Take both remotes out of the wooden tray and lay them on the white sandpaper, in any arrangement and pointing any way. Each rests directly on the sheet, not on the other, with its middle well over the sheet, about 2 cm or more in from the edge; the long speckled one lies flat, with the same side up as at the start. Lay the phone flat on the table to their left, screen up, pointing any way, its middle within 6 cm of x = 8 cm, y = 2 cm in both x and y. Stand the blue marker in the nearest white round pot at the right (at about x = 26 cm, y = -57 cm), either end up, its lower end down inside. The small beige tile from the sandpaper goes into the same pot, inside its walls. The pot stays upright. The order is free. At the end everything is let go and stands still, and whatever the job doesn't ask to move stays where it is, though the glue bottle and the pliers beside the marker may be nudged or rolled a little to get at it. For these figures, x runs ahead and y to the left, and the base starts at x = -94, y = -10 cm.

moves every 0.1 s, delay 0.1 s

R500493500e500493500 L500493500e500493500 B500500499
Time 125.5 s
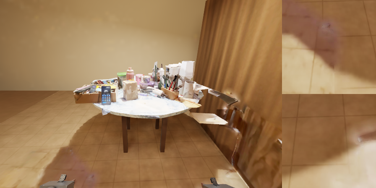C521 R608704380497569572600502503072e615655250 L383701384498567574600501501072e380654252 E500523

R502485502e502486501 L501482502e501486500
R502480502e502482501 L501478502e501482500
R501480501e501482500 L500480501e500482500
R501481501e501482500 L500480501e500482500
R501482501e501481500 L500479502e501481500
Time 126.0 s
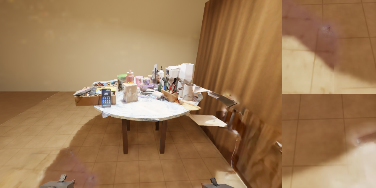C521 R612706374497569572600502502072e618658244 L386703379499567574600501500072e383658247 E500523

R502481501e501481500 L500479502e501481500
R501481500e501482500 L501479501e501482500
R501481500e501482500 L501480501e500482500
R501481501e501482501 L500480501e500482500
R501481501e501482501 L500479501e501482500
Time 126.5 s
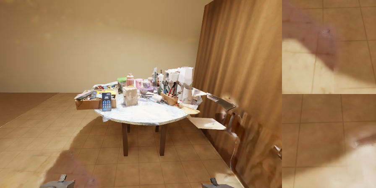C521 R607699380497569572600502503072e614651250 L381696385499567574600501501072e379650253 E500523

R501481501e501482501 L500479502e501482500
R502481501e501481501 L500480502e500482500
R502481501e501481501 L500480501e500482500
R501481501e500482501 L500480501e500482500
R500481501e500482501 L501479501e501482500
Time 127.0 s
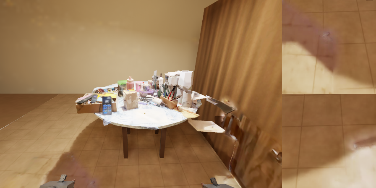C521 R609705382496569572600502504072e617657252 L383701384498567574600501502072e382656252 E500523

R500482501e500481500 L501479501e501482500
R501482500e501481500 L500479502e500481500
R501481500e501482500 L500479502e500482501
R501481501e501482501 L500480501e501482500
R501482501e500482501 L501480501e501482500
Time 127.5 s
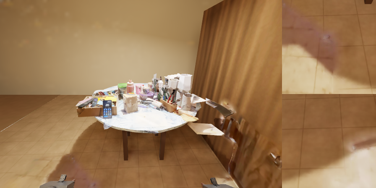C521 R607703381497569572600502502072e613655251 L381699387499567574600501500072e378654255 E500523

R501481500e500482500 L501479501e501482500
R501481500e501482500 L500479502e500482500
R500482501e501481501 L500480502e500482500
R500481501e500481501 L500480501e501481500
R501481501e500482500 L500479501e501482500
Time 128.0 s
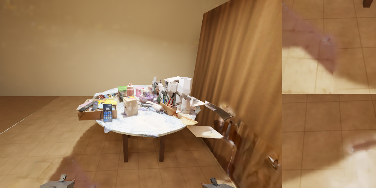C521 R609704378496569572600502504072e617656248 L383701380498567574600501502072e381656248 E500523

R501481501e501482500 L500479501e500482500
R501481500e501482500 L501480501e500482500
R501482500e501482500 L501480501e501482500
R501482500e500482500 L500479502e501482500
R501481501e500481501 L500479502e500481500
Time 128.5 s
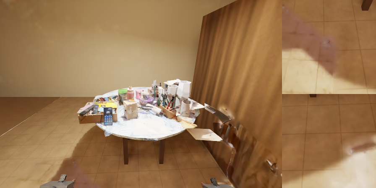C521 R609706381496569572600502503072e617658251 L384703384498567574600501501072e382657252 E500523

R500481501e501481501 L501480501e500481500
R500481501e501482501 L500480501e501482500
R501482501e500482500 L500479501e501482500
R501482500e500482500 L501479502e500482500
R501481500e501482500 L500480502e500482500
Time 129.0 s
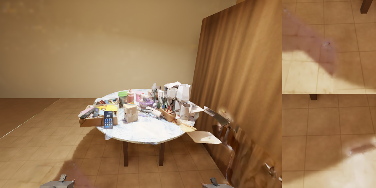C521 R609706378496569572600502503072e616658248 L383702381498567574600501501072e381657249 E500523

R501481501e501482500 L500480501e501482500
R501488501e501488501 L500485501e501488500
R500494500e500494500 L501492501e500495500
R501498500e500498500 L501497501e500498500
Re501498500 L500497501e501498500
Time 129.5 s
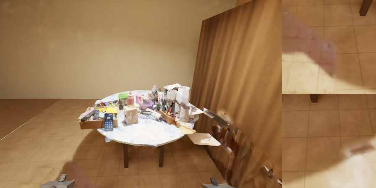C521 R609706380496569572600502504072e617658251 L383703383498567574600501501072e379657251 E500523

Re501498501 L500497502e501498500
Re500498501 L500497502e500498501
L500498501
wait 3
R493496499499496497500 L505492501499505501500
R487493498498491494500 L509485501498510503500
R479487498496484490500 L514473503497516505500
R473483496495480486500 L519466504495521506500
R465477496495475483500 L523459505495525508500
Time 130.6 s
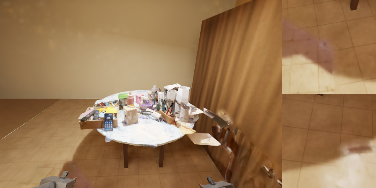C521 R601702379492574566596489525072e621657256 L389693384510571569598506479072e367653259 E500523

R459475495493471480500 L525454505495528509500
R458473496493469479500 L525452504495528508500
R457472497494469480500 L524452504495527508500
R457472496494469480500 L524452500495526508500
R456471496494468480500 L525452497495525507500
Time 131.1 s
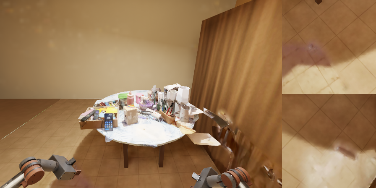C521 R579690374489587548557466574072e625651277 L403670384530581550573514433072e345637284 E500523

R455471496494468481500 L525453494496524507500
R455471495494467482500 L524453491496522507500
R454470494495466484500 L524454487496520506500
R454470493495466486500 L524454485497519505500
R454471490495465488500 L524455482497518505500
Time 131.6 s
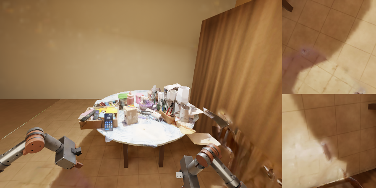C521 R556676370494595532490467594072e615640303 L416647377536589528539513409072e343618307 E500523

R454471489495464490500 L524456481497518505500
R454472488495463492500 L524457481497517505500
R454472487494463493500 L524458481497516504500
R455472486494464493500 L520465485498514503500
R455472486494463494500 L515473489498511503500
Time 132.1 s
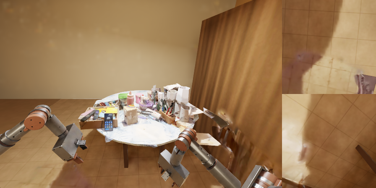C521 R532663362493598516427484567072e599625319 L428626367535593511508509401072e349605322 E500523

R456473486494463494500 L508486494499505501500
R456473485494465494500 L503495499
R461476487495469495500
R466479489496473496500
R476485492497481497500
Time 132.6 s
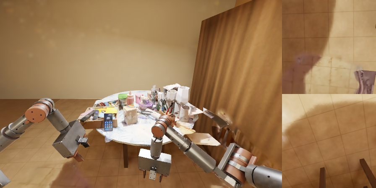C521 R511651354498600502401497512072e581610326 L430623365534594508503508400072e353601326 E500523

R482488494498486498500
R491493497499493499500
R497498499
hold
hold
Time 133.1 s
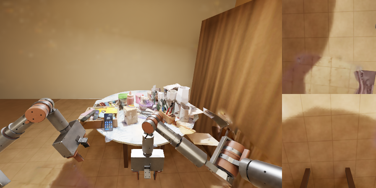C521 R507648353499600500400499499072e574604327 L430623365534594508503508400072e353601326 E500529

hold
E500659
E500659
E500618
E500547
E500508
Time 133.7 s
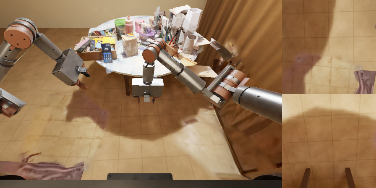C551 R506639353499600500400499500072e574595328 L430614365534594508503508400072e352591327 E500553

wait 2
B505500500
B510500500
B515500500
B518500500
B520501500
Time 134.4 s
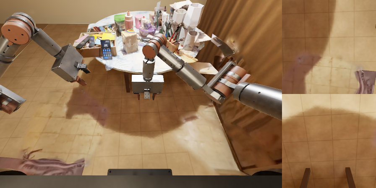C553 R510642354499600500400499500072e577597327 L433617366534594508502508400072e355594329 E500554

B520501500
B520501500
B520501500
B519501500
B519501500
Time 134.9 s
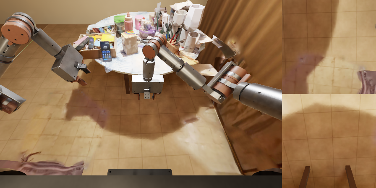C553 R509639347499600500400499500072e577594321 L433614360534594508502508400072e355591322 E500554

B519501500
B519501500
B520501500
B520501500
B520502500
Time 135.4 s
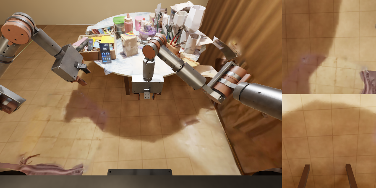C553 R510639349499600500400499500072e577594323 L433614361534594508503508400072e355591323 E500554

B520502500
B519502500
B519501500
B519501500
B519501500
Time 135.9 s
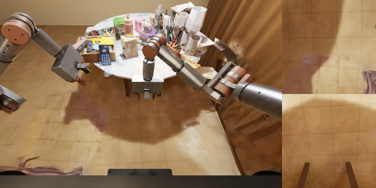C553 R509637348499600500400499501072e576593322 L433612361534594508502508400072e355590324 E500554

B520501500
B520501500
B520501500
B520502500
B520502500
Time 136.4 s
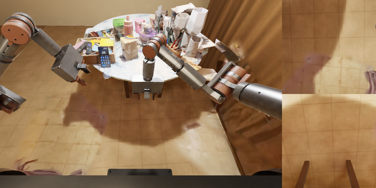C553 R509639348499600500400499500072e576595321 L433614361534594508502508400072e354592323 E500554

B519502500
B519501500
B519501500
B519501500
B520501500
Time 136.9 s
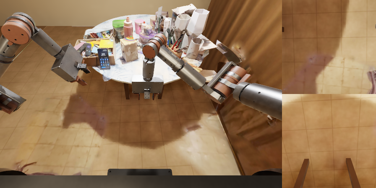C553 R510638345499600500400499499072e578593320 L434613357534594508504508400072e356590318 E500554

B520501500
B520501500
B520502500
B519502500
B519502500
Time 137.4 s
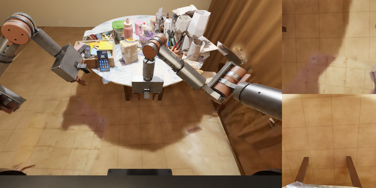C553 R506635347499600500400499499072e574590322 L430610359534594508504508400072e352587320 E500554

B519501500
B520501500
B520501500
B520501500
B520501500
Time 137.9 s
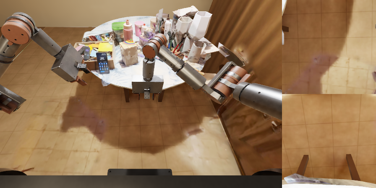C553 R510638351499600500400499499072e578594325 L434613363534594508503508400072e356591324 E500554

B519501500
B519502500
B519502500
B520502500
B520501500
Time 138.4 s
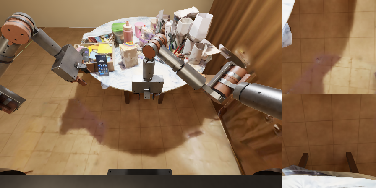C552 R510639350499600500400499499072e578595324 L433614362534594508503508400072e356592323 E500554

B520501500
B520501500
B519501500
B519501500
B519502500
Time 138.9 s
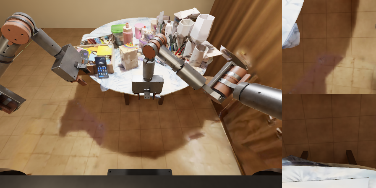C553 R509638351499600500400499500072e576593324 L433613363534594508502508400072e354590326 E500554

B520502500
B520502500
B520501500
B520501500
B519501500
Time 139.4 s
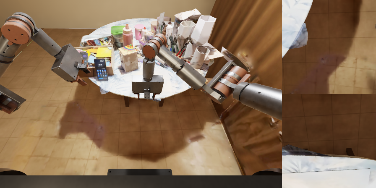C553 R508639350499600500400499500072e576594324 L432614362534594508503508400072e354591324 E500554

B519501500
B519501500
B520501500
B520502500
B520502500
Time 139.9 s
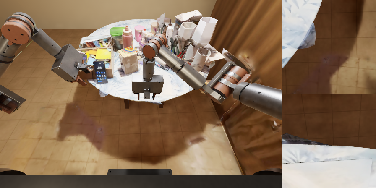C553 R510641349499600500400499499072e577597324 L433616361534594508503508400072e355594322 E500554

B520502500
B519501500
B519501500
B519501500
B520501500
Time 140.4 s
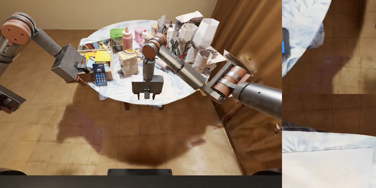C553 R508638351499600500400499500072e575594325 L432613364534594508502508400072e353591326 E500554

B520501500
B520501500
B520502500
B519502500
B519502500
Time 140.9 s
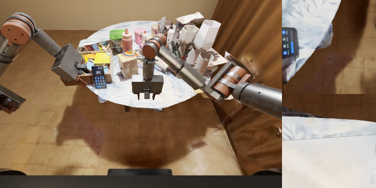C553 R504638348499600500400499500072e572594322 L428613360534594508503508400072e350591321 E500554

B519501500
B519501500
B520501500
B520501500
B520501500
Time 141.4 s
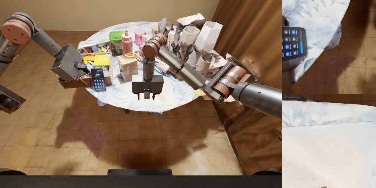C552 R507638350499600500400499500072e575594324 L431613363534594508502508400072e353591325 E500554

B520501500
B519502500
B519502500
B519502500
B519501500
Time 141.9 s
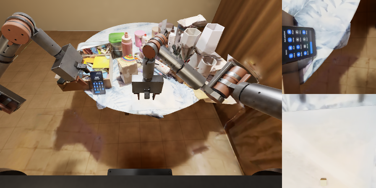C553 R510638348499600500400499500072e577594322 L434613361534594508502508400072e356591322 E500554

B520501500
B520501500
B520501500
B520501500
B519501500
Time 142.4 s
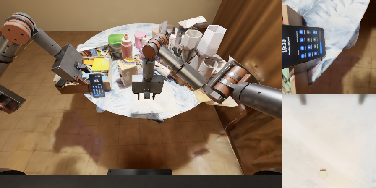C553 R507639349499600500400499501072e575595322 L431614362534594508502508400072e353592324 E500554

B519502500
B519502500
B520502500
B515501500
B510501500
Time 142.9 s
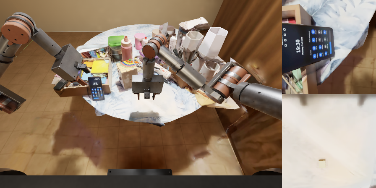C553 R508637349499600500400499499072e576592322 L432612361534594508503508400072e354589321 E500554

B505501500
hold
hold
hold
L499503506496500500471
L498507511491499499471
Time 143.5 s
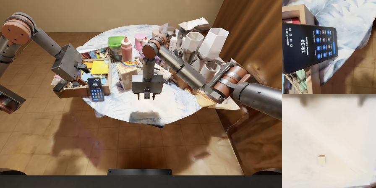C552 R508638349499600500400499500072e575593322 L431614362534594506503505400055e355589324 E500554

L498511517486498498488
L497514522483498497500
L497515524481498497500
L497515524481498497500
L498514523481498497500
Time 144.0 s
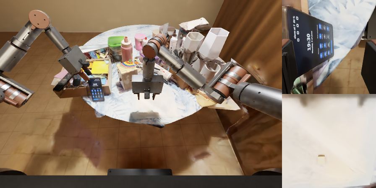C552 R508638349499600500400499500072e575593322 L429622373538590478505474404044e364584329 E500554

L498513523481498497500
L500509519485498497500
L501506515489499498500
L501502508495500499500
L502497502
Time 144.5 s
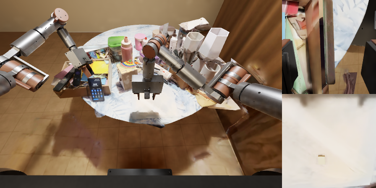C552 R508638349499600500400499500072e575593322 L428627382542580458506452413044e379573337 E500554

hold
hold
hold
L504506496
L507512493
L507514492
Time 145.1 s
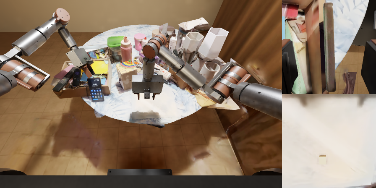C552 R508638349499600500400499500072e575593322 L429629380542581458506452413044e379575336 E500554

L506513492499499500500
L506512493
L506512493
L503507496
L501502499
